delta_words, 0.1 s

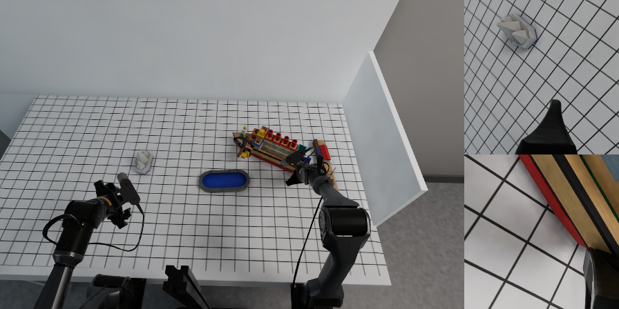R 272 945 526, -1 86 51, 87 -24 43, 0. L -323 787 341, 1 85 53, 51 45 -73, 62. Camera 988, 1 84 54, 100 -2 0

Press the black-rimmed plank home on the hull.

R right 7 down 4 away 7 ccw 4 L tipaway 0
